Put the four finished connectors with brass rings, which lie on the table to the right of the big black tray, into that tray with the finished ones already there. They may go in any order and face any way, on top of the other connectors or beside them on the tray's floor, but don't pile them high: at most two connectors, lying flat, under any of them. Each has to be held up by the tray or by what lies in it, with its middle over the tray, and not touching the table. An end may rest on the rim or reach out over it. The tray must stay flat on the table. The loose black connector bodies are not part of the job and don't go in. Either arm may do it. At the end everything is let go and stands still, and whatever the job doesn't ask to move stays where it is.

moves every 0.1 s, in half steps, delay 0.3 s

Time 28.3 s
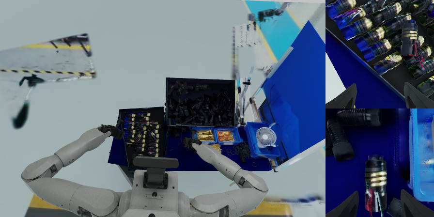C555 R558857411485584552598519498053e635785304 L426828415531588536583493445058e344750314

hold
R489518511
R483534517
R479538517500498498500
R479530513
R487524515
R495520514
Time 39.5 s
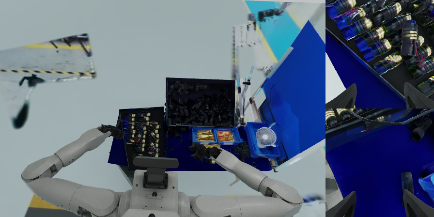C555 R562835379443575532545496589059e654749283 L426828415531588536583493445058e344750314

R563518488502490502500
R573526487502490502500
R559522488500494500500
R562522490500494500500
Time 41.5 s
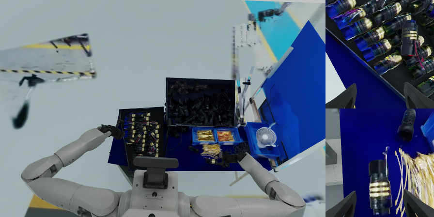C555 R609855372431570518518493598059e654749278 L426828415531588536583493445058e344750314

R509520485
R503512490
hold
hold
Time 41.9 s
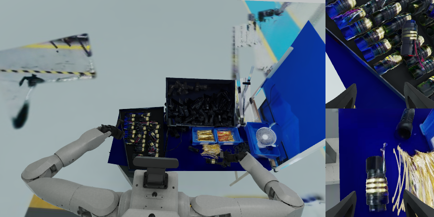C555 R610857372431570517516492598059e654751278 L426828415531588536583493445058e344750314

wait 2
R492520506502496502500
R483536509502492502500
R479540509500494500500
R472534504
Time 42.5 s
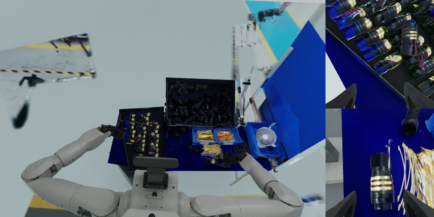C555 R611858371431570516515493599059e654752279 L426828415531588536583493445058e344750314

R478526499
R486522499
R490518499
R490516501
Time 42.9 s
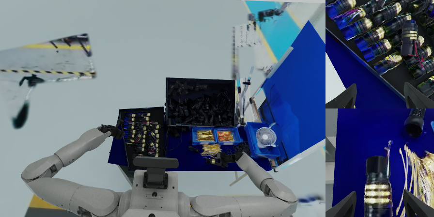C555 R606864374429570513511492599059e652756283 L426828415531588536583493445058e344750314

R490516501
R490516499
R490516497
R492514496
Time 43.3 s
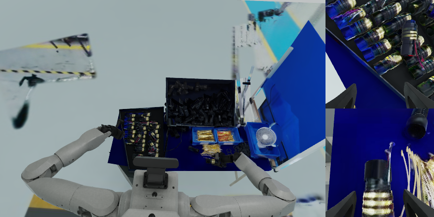C555 R604867374430570513511492599059e651758285 L426828415531588536583493445058e344750314

R496510496498500500460
R500506498498500500460
R502504498500500500460
R502504498500500498464
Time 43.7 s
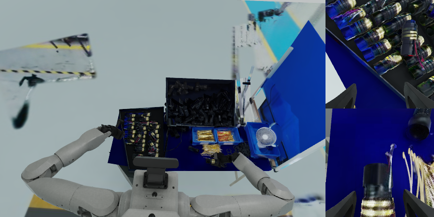C555 R602868374429570513511492599053e651759286 L426828415531588536583493445058e344750314

R502504498500500498464
R502504496500500500464
R502504496
R502502496
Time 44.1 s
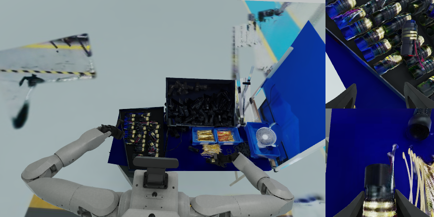C555 R602869375429569513511492599037e651759286 L426828415531588536583493445058e344750314

R502502498
R502502498
R502502498
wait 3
R494482496
R484464495498502500490
R448446495498508502490
R422434497500514502490
R412436499502514504490
R418446501502510506490
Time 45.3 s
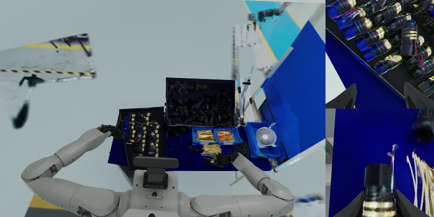C555 R599867372430570513512494599037e651758284 L426828415531588536583493445058e344750314

R430456504502510504490
R452466505502508502490
R448466503502508504490
R438466504502510504490
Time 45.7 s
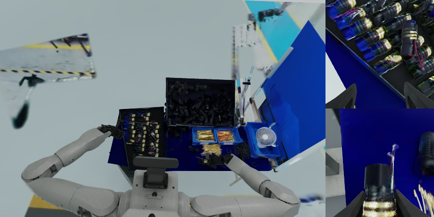C555 R584859370431570518521496598037e653754281 L426828415531588536583493445058e344750314

R428464500502510504490
R442468502502506504490
R442470502500508504490
R436470506500512504490
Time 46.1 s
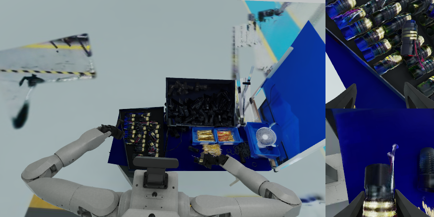C555 R573855370432569524529495596037e653753280 L426828415531588536583493445058e344750314

R422466501500510504490
R436472500502504504490
R436474502502506504490e494524506
R432472506500512504490e492528506
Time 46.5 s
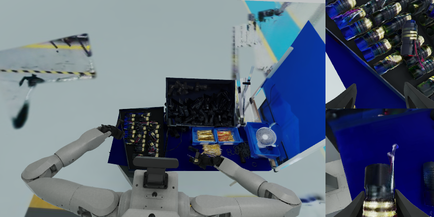C555 R563851369434569529536496593037e653753280 L426828415531588536583493445058e344750314

R418474499498514504490
R421484481496504506490
R429484490498506506490
R432478508500514504490
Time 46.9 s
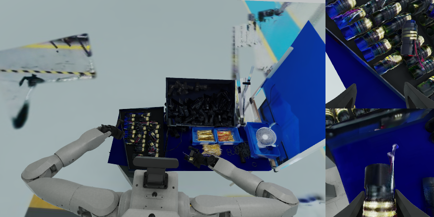C555 R553847371436569535544495590037e652757281 L426828415531588536583493445058e344750314

R422474507500514504490
R432474502500506504490
R430476504500506506490
R429480512500512504490
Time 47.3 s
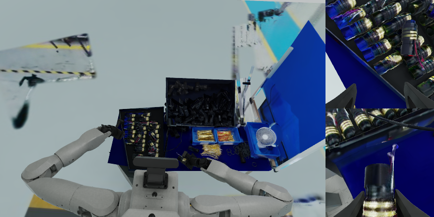C555 R541846369438569539551497586037e650763285 L426828415531588536583493445058e344750314

R419480513500514504490
R428478504498506504490
R426480507498506506490e465558522
R429484518500514504490e455570525
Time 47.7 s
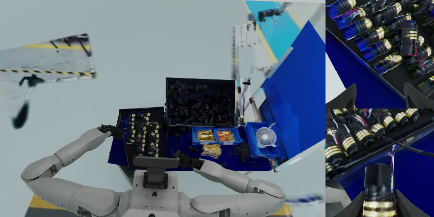C555 R529844370442569544558498581037e646770290 L426828415531588536583493445058e344750314

R419490515500518502490
R424494495496506504490
R426488505498506506490
R433492520498514504490
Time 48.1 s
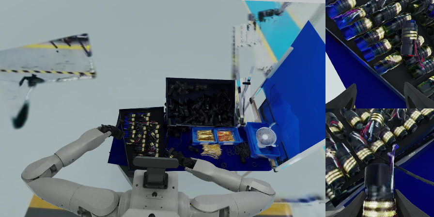C555 R517842373446568549566498575037e640781295 L426828415531588536583493445058e344750314

R424494529498518502490
R429492512498510506490
R430498510498508506490e437560516
R437508520498514502490
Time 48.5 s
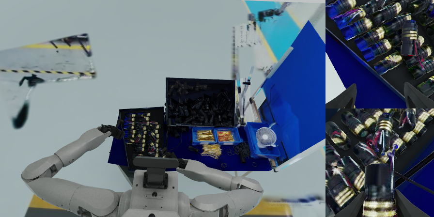C555 R505844375451570552572499569037e630793301 L426828415531588536583493445058e344750314

R437516526498518500490
R432504510498508506490
R450510507498504504490
R473520512500506502490
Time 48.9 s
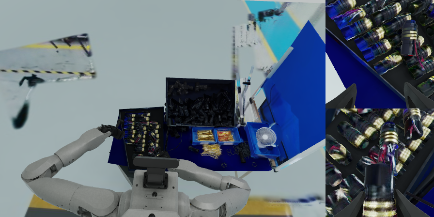C555 R494846378456570556579500561037e618804304 L426828415531588536583493445058e344750314

R485524517500508500490
R483516511
R480510505
R484500507500502504490e482514493
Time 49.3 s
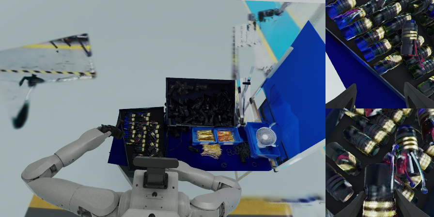C555 R485851379458571557581502558037e608811306 L426828415531588536583493445058e344750314

R491500509e487512491
R494506504
R496508504
R496504508
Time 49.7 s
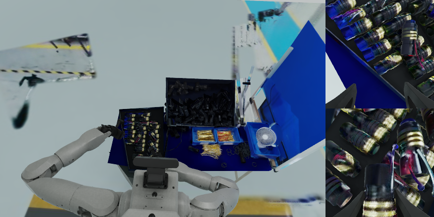C555 R483854379459571557582502557037e605814305 L426828415531588536583493445058e344750314

R498504506
R498504504500500500524
R500502504500500500524e496506494
R500500504500500500522e496504494
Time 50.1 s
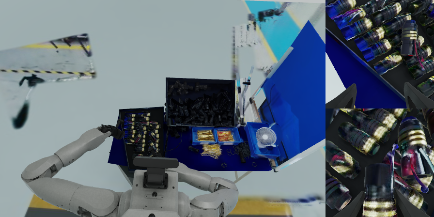C555 R483856380458570558582502557037e604815304 L426828415531588536583493445058e344750314

R496494502500500502505
R496490506
R496490506
R498490506
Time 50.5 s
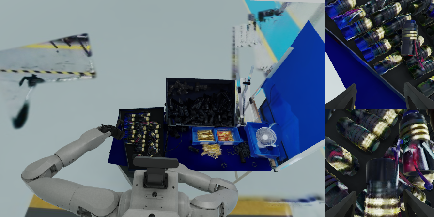C555 R483858379459571557582502557059e604815303 L426828415531588536583493445058e344750314

R498492506
R498496504
hold
hold
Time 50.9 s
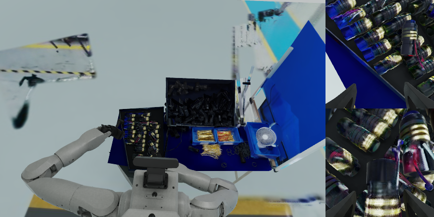C555 R483858379459571558582502557059e604815303 L426828415531588536583493445058e344750314

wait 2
R506476494
R511452485
R518424475
R528414470
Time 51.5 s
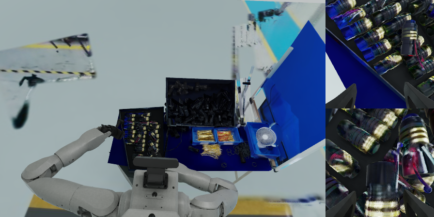C555 R483857379458570558582502557059e604815303 L426828415531588536583493445058e344750314

R539424456
R544440441e543486455
R533478456e530492462
R517506477
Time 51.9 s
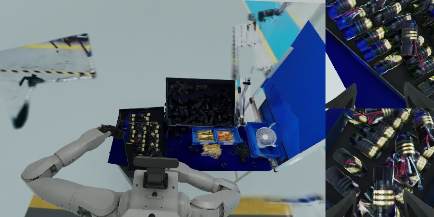C555 R485840375457569558582503557059e607813302 L426828415531588536583493445058e344750314

R506512496
hold
hold
hold
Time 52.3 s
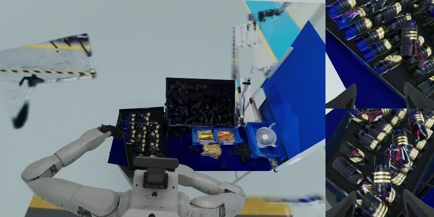C555 R490836368458570558582503557059e613812297 L426828415531588536583493445058e344750314

hold
hold
hold
hold
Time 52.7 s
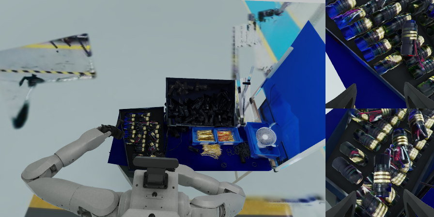C555 R490836368458570558582503557059e613812297 L426828415531588536583493445058e344750314

hold
hold
hold
hold
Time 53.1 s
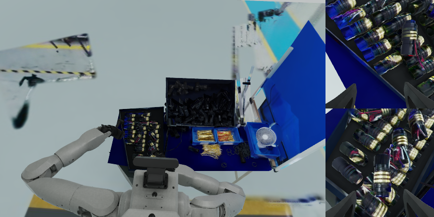C555 R490836368458570558582503557059e613812297 L426828415531588536583493445058e344750314

hold
hold
hold
hold
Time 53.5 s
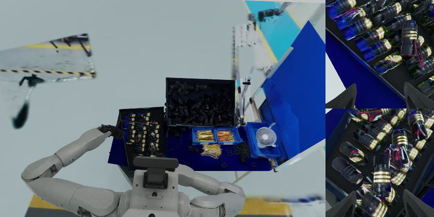C555 R490836368458570558582503557059e613812297 L426828415531588536583493445058e344750314

done
